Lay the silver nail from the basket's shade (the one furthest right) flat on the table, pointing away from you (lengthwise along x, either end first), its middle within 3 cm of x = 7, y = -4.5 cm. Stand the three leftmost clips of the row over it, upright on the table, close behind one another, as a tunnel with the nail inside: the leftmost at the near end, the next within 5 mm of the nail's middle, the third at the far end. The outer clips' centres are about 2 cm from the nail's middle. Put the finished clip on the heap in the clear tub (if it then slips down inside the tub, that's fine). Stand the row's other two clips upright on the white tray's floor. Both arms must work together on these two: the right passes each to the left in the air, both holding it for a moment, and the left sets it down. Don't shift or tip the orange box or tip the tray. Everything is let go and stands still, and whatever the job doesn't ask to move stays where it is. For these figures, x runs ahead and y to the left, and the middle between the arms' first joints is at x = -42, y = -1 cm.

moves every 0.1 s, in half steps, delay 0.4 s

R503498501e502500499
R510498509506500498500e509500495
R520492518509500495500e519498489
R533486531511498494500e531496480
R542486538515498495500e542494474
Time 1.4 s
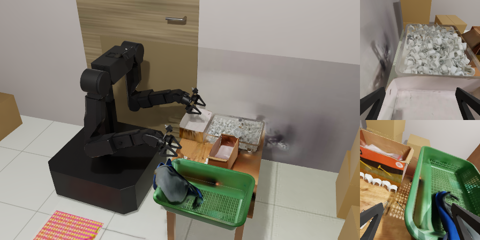C534 R499775581589535471480473406099e383785598 L535780688587539470468498405099e428787737

R545490541517498494500e548492468
R544496546516498496500e552488462
R542502551518498502500e556484460
R540508556518498504500e562482460
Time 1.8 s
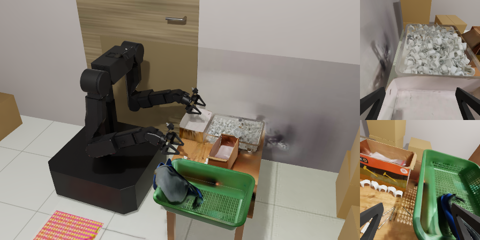C534 R502773585590533472477481404099e386785596 L535780688587539470468498405099e428787737

R535512555517500506500e564478460
R529526555517500511500e566474459
R521532552516500513500e566470459
R512542545511502519500e565468461
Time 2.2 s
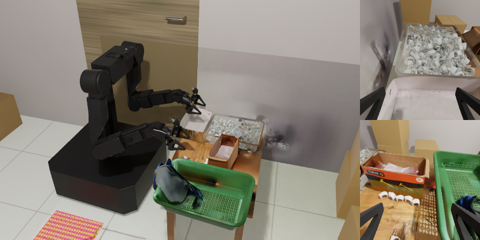C534 R510771595591535476476497403099e397783591 L535780688587539470468498405099e428787737

R503548537508504521500e564466464
R496554529506506521500e560464465
R487558517503508525500e556462467
R481558505499510526500e551462471
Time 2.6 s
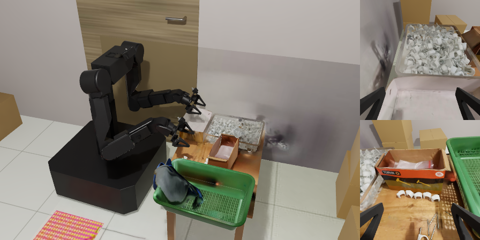C534 R515776606588544480473511404099e410778585 L535780688587539470468498405099e428787737

R476552494496510523500e547462472
R472550487493512522500e540464475
R470544477490512521500e534466477
R474538475492510518500e529470481
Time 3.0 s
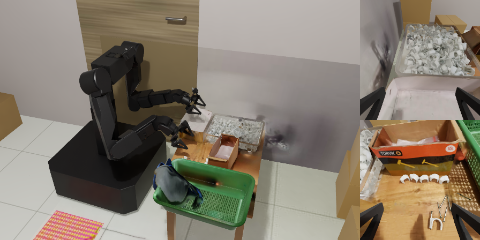C534 R513786613578559479465513407099e421772579 L535780688587539470468498405099e428787737

R477530472492510514500e521474482
R483522472493508509500e515480484
R490514478494504507500e509486488
R495506481495504504500e503492490
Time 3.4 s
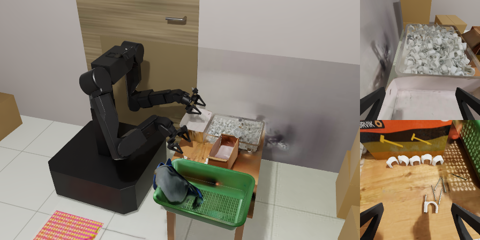C534 R507795613567569472456507410099e429766576 L535780688587539470468498405099e428787737

R498504482
R500502483
R499504485
R499502485
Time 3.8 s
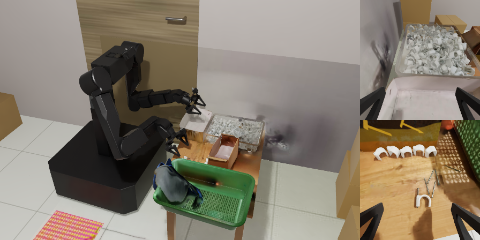C534 R505798611562572468452502412099e432763575 L535780688587539470468498405099e428787737

R499504485
R500502487
R499500492
hold
hold
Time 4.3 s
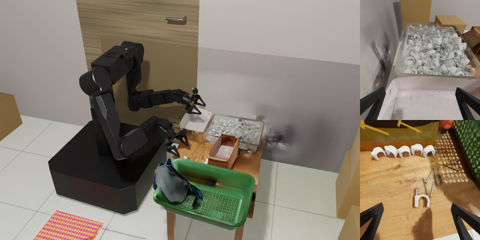C534 R504799610562572467452502412099e432763575 L535780688587539470468498405099e428787737

hold
hold
R501512497500500500460
R505522496500500500460
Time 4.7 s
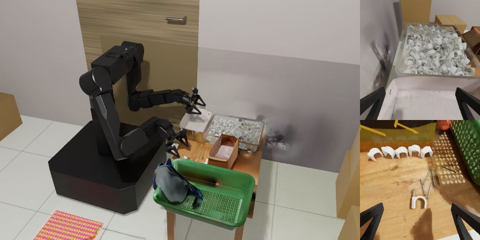C534 R504799609561571466451501413099e432763574 L535780688587539470468498405099e428787737

R500536494503502503464
R492542501504502505485e462538524
R491538505504502505500e463538528
R493534511505502502500
R497528516
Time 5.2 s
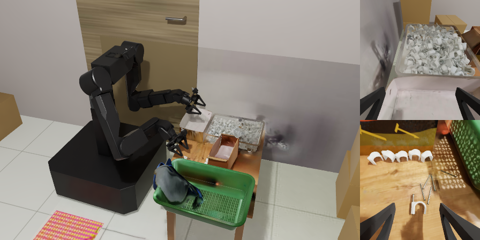C534 R507799608563570466452500412057e431764574 L535780688587539470468498405099e428787737

R497526516505502502500
R495522517506502504500
R497524520506500504500
R498522518e482524526
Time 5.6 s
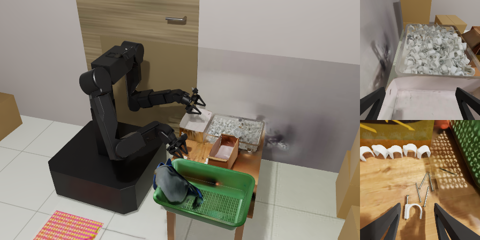C534 R507804605562570465452499412048e426768576 L535780688587539470468498405099e428787737

R494522517e481524524
R489520517505502502500
R494512517
R494510517
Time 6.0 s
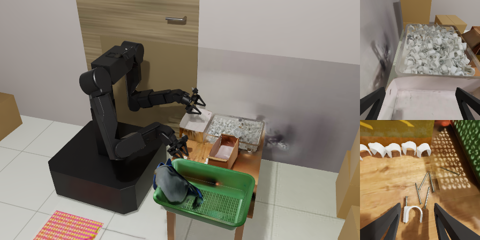C534 R508806605562570465452499412048e425769577 L535780688587539470468498405099e428787737

R494510519
R494510517
R495508515
R498504507
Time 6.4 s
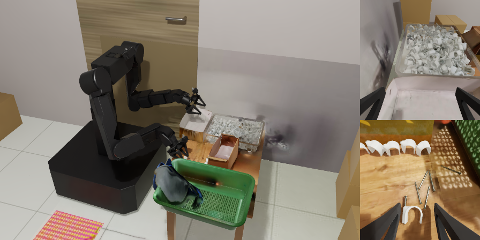C534 R507808605562570464451499413048e423771579 L535780688587539470468498405099e428787737

hold
hold
hold
hold
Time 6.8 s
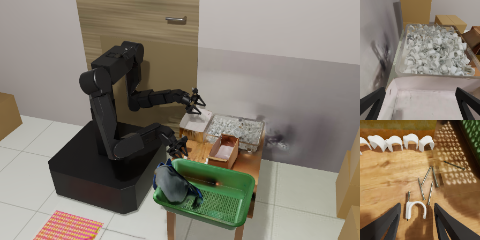C534 R507809607561571466451500413048e423772580 L535780688587539470468498405099e428787737

hold
R500500500500500500474
R500500500500500500474
R500500500500500500486
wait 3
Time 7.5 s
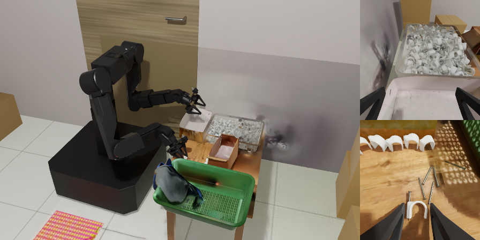C534 R507809607561571466451500413032e423772580 L535780688587539470468498405099e428787737

R501486502500500500506
R501474504
R515448512499496498500
R528426518498490494500
R554422525498482488500e540476492
R564440530498478488500e533484503
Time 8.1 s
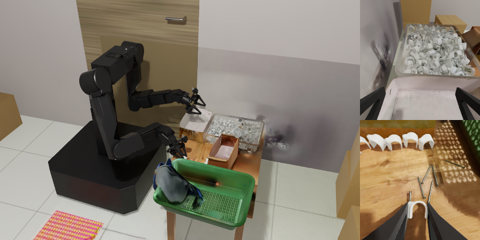C534 R506809607560572466450500413027e424771580 L535780688587539470468498405099e428787737

R556462531502484493500
R564462534499482492500
R571458531497480491500
R569462532497480492500
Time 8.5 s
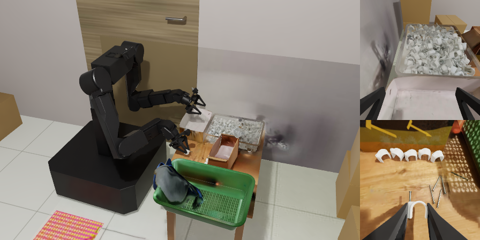C534 R511800612563572471458500409027e430768579 L535780688587539470468498405099e428787737

R569462532499480492500
R569462530499480492500
R570462528497482492500
R570462530497482492500
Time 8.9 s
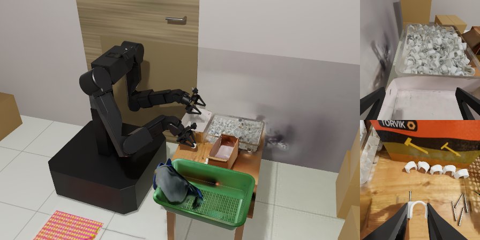C534 R521795621569570481473501404027e436766582 L535780688587539470468498405099e428787737

R569462532497480492500
R569464530497480492500
R569464526497482492500
R570464528498482494500
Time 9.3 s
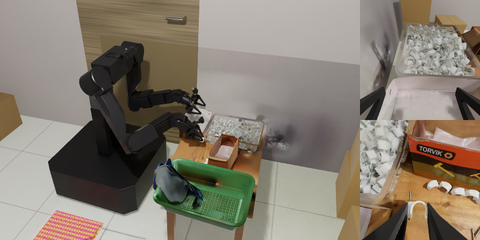C534 R533791630574567493489502401027e443762584 L535780688587539470468498405099e428787737

R570462528498482494500
R572460527497482492500
R569464526497482492500
R563468522495486493500
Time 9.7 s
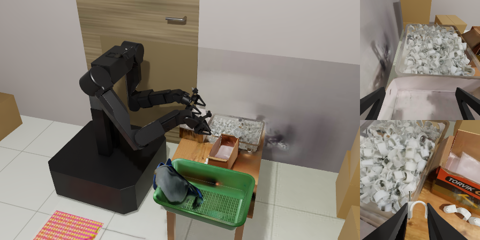C534 R545787639576565506505502400027e451757587 L535780688587539470468498405099e428787737

R565478521496486495500
R563486522498486494500
R549490506497494497500
R537504497
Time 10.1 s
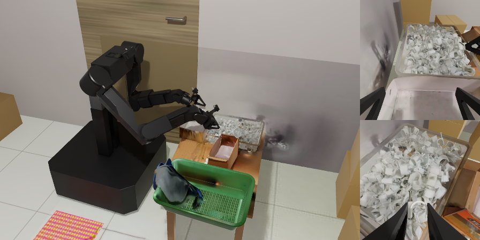C534 R556782647577562517521502402027e459751592 L535780688587539470468498405099e428787737

R535510498
R532508501497500499500
R525502499
R523500492
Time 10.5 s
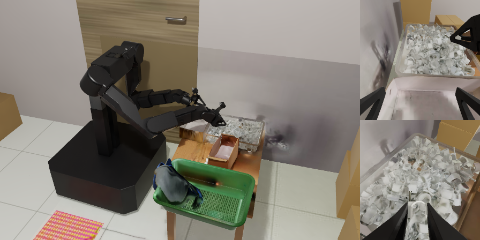C534 R565781653576560524529501404027e465746597 L535780688587539470468498405099e428787737

R521498492e518474508
R520496497e518472508
R518490496492498496500
R516494496
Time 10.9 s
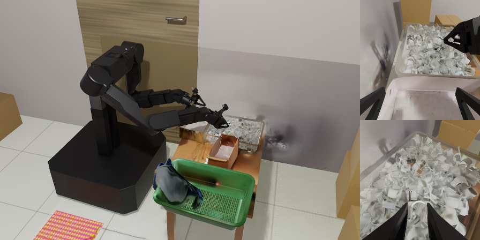C534 R569785654576560525530501405027e468744602 L535780688587539470468498405099e428787737

R516498498
R514498497
R511496494
R505496492
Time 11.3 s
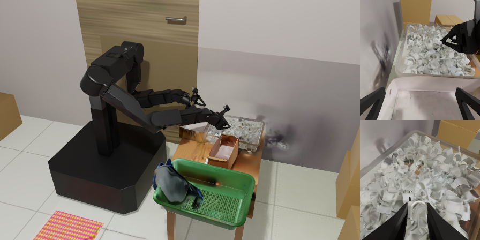C534 R571787654576560524529501404027e470742604 L535780688587539470468498405099e428787737

R505496492
R505496492
R505496492
R504496492
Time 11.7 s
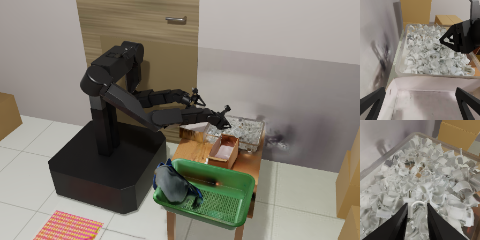C534 R573787655577559525530501405027e471741605 L535780688587539470468498405099e428787737

R502496493
R502496495
R503496497
R501496497
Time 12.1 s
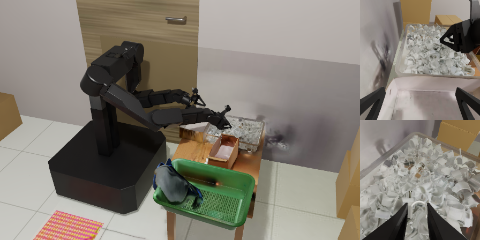C534 R573787654577560524530500405027e471740606 L535780688587539470468498405099e428787737

R501498496
hold
R500498500500500500517
R502498499500500500517
R500498500502500499512
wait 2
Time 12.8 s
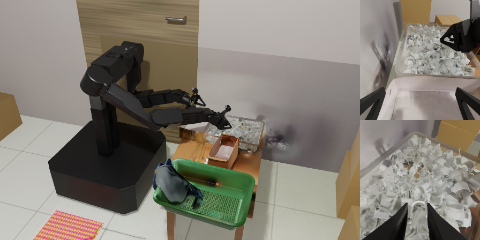C534 R573787654576560524530500405030e471740606 L535780688587539470468498405099e428787737

hold
hold
R494488496
R487476494
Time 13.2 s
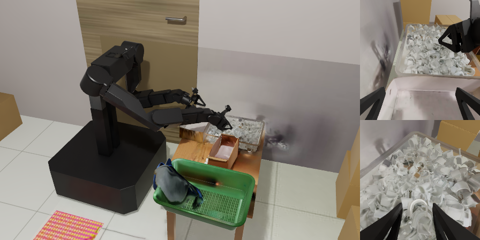C534 R573787654576560524530500405044e471740605 L535780688587539470468498405099e428787737

R471458491
R457446494
R442456492501496497500
R431478491501494497500
R426496491504494499500
R427504482502498499500
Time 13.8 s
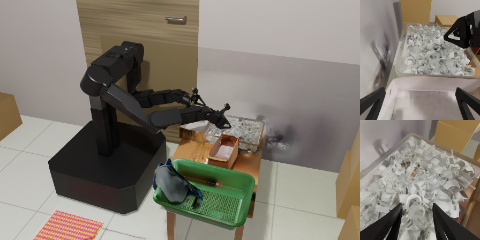C534 R570782651576561522528499404044e469740599 L535780688587539470468498405099e428787737

R428506477502502499500
R425506476
R448510491
R457514482502508499489
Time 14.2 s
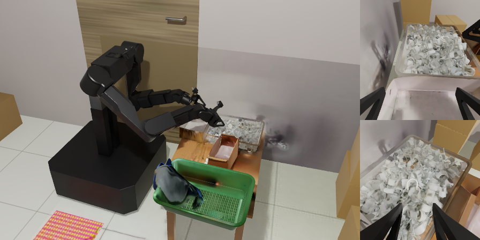C534 R559776645577560522529499404044e462744587 L535780688587539470468498405099e428787737

R453518470501518497489
R436530466502516499494
R442540457501522502500e453532481
R453538453502528499500e459532492
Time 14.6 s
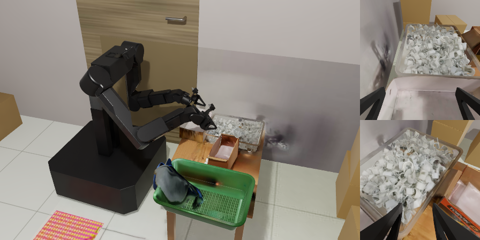C534 R549776639578559520525499403041e453748579 L535780688587539470468498405099e428787737

R466528476501518497500
R459540476501518502500
R460538459500528500500
R466536470502520499500
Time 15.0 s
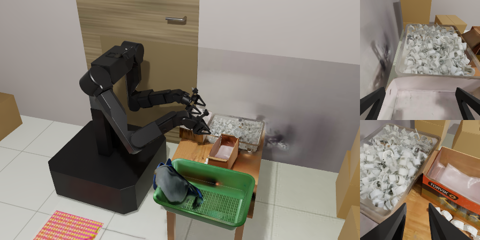C534 R541780629582558506507499400032e446753576 L535780688587539470468498405099e428787737

R464540471503518501500
R460536455502528499500
R468530465500522500500
R466538470501520502500
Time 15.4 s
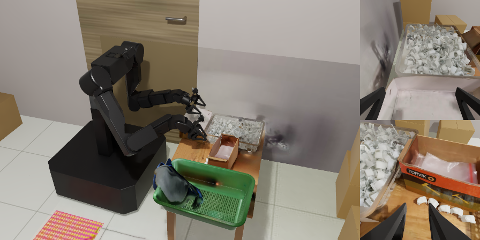C534 R535785621582556491490499400032e441758576 L535780688587539470468498405099e428787737

R466534459501526497500
R471534474503518501500
R478538480501514504500
R489534474500516500500
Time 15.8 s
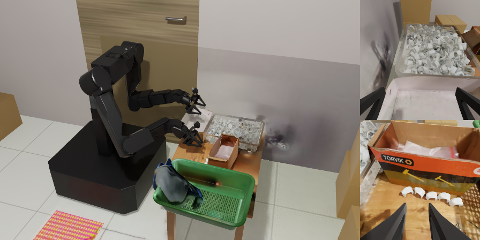C534 R529790613581555478474499403032e436763577 L535780688587539470468498405099e428787737

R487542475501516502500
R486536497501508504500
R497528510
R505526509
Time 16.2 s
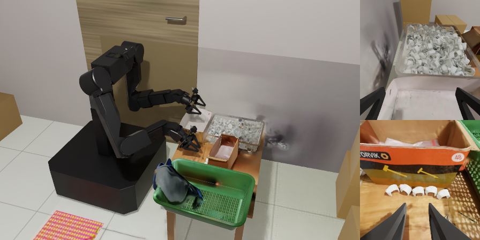C534 R526794606579553468462500407032e432766578 L535780688587539470468498405099e428787737

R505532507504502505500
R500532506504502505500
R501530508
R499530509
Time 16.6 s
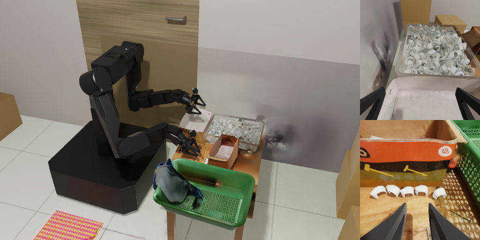C534 R525797602577552463458499409032e430767579 L535780688587539470468498405099e428787737

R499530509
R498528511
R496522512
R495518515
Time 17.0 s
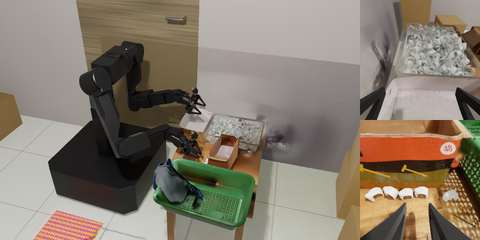C534 R527800601577552463457499410032e431768580 L535780688587539470468498405099e428787737

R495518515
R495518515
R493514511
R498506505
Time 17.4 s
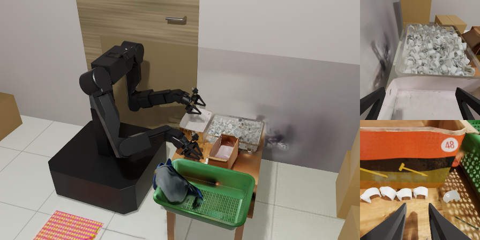C534 R528801600577552463457499410032e431768581 L535780688587539470468498405099e428787737

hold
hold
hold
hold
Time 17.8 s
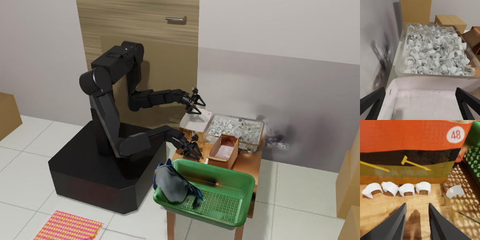C534 R527803602576554464457500410032e430769582 L535780688587539470468498405099e428787737

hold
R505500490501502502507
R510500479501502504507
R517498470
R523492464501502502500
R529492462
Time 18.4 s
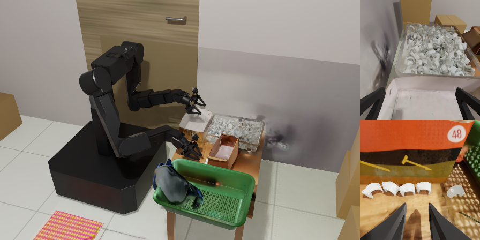C534 R527804602576554464457500410033e430769582 L535780688587539470468498405099e428787737

R530492466
R520498473
R518496485
R522490490
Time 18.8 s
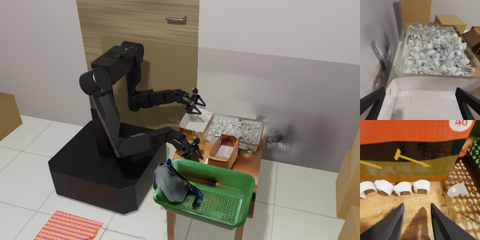C534 R529806600574558465457501410038e431769582 L535780688587539470468498405099e428787737

R526488490
R526488489
R525490487
R520488491
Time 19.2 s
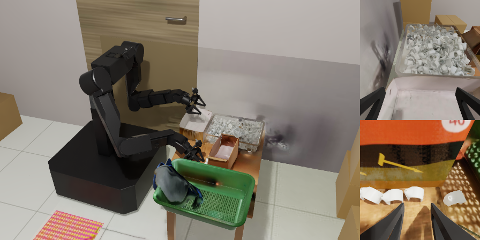C534 R531809596573558464456500410038e432768582 L535780688587539470468498405099e428787737

R516484492
R514484493
R512484493
R512484493
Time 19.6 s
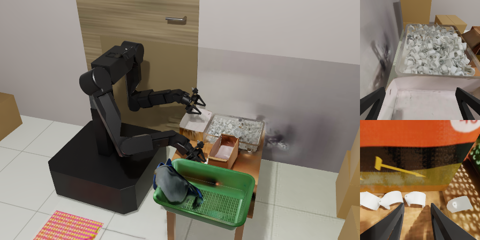C534 R533810595573558464456500410038e433768582 L535780688587539470468498405099e428787737

R512484493
R511486496
R506492498
hold
hold
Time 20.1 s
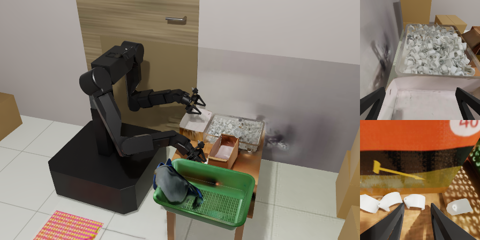C534 R534809595573558464456500410038e434768582 L535780688587539470468498405099e428787737

hold
R500498500500500500484
R500498500500500500484
R500498500499498498492
hold
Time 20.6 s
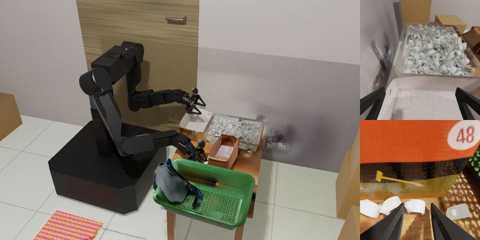C534 R535808594574557464456500410038e434767582 L535780688587539470468498405099e428787737

hold
R497502497
R492490501500500500506
R487478505
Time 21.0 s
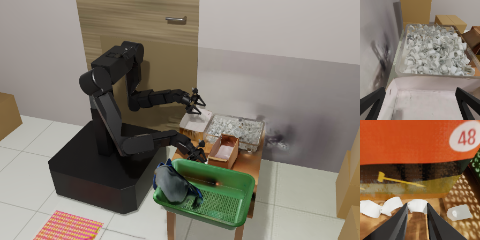C534 R535808595574557464456500410027e434767582 L535780688587539470468498405099e428787737

R479454512 L498500494500504500460
R471438513497496499500 L497500486502510499460
R478442521497480497500 L496502476503518501460
R489450528498466494500 L493504469505524502476
R485468518499464496500 L494504460506528500492
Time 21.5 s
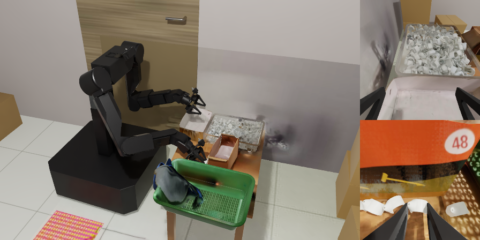C534 R533805595573558464455501411027e434767581 L535780688587539470468498405092e429787737

R485480516497462499500 L495500451504534501500
R487482516497462499500 L496500448506536500500
R489482517497462499500 L497500452508534499500
R490480514497464497500 L494504449507536502500
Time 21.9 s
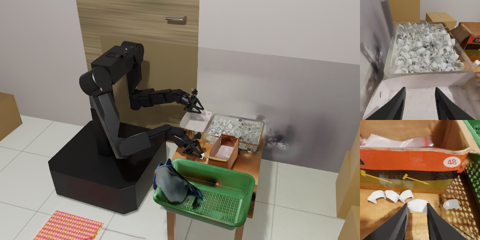C534 R530797600578558475469501405027e431763574 L533780683582540459456499410041e431786740

R490482512497464497500 L496502448507536502500
R488484513497462499500 L499502451506536500500
R487484511497464499500 L499502449506536500500
R489484510497464499500 L497508450507536502500
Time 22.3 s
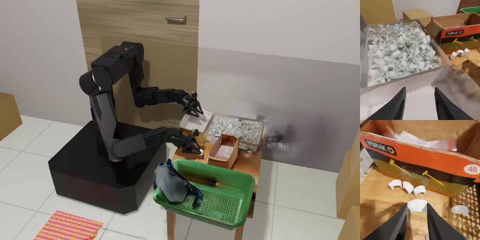C534 R528794605582558498496501400027e426758565 L530781672568543440434501425040e439784745

R490488512497464499500 L497506450507536502500
R492492507496466499500 L498508454509534501500
R489498500494468502500 L499506456507534502500
R491498499494468502500 L500508460507536502500
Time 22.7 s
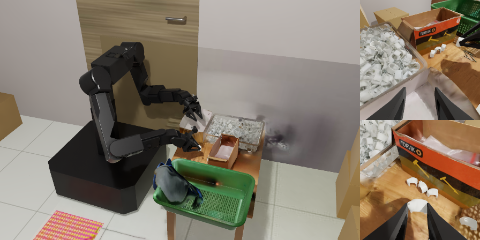C534 R525791610580557521525501403027e424752558 L528781660549545426416502446040e450781748

R491498499496466501500 L502512465509536501500
R494498500496466501500 L504516471509534501500
R494500496496468501500 L504516471507532502500
R495498498496470501500 L505516473508534504500
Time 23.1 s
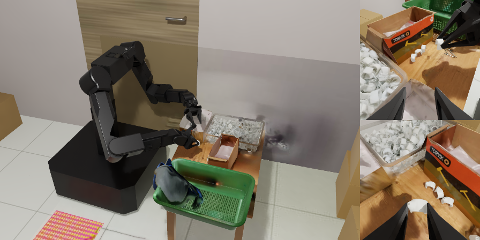C534 R523787617571556543551501414027e426745554 L524781650527548417404503471040e463777746

R496500499496470501500 L505516473510534503500
R496498506498468501500 L509514473509530501500
R500498511496468501500 L504512471506530504500
R501498515496472501500 L502512470504526505500
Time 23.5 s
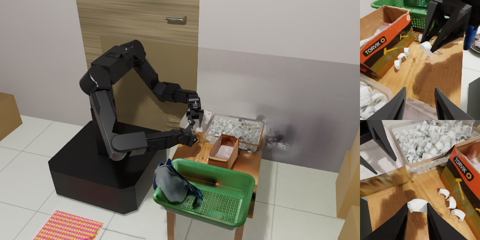C534 R520785621556556561573500432027e430739552 L522784642503552415400503498040e476771743

R503498514498476501500 L502508470503522503500
R501504508498484501500 L502508476504516501500
R503508503496492501500 L503506480504508501500
R499506504498492501500 L499500479503506501500
